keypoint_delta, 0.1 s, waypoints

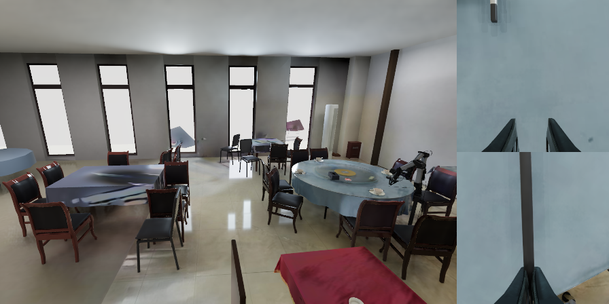R 2777 1240 3068, -6 99 13, 84 -2 54, 6. L 2306 1208 2791, -42 91 2, 2 -2 100, 23. Camera 1235, 0 25 97, 100 0 0

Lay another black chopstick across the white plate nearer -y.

R542470591501500502491500494 L597499523507503489505501499
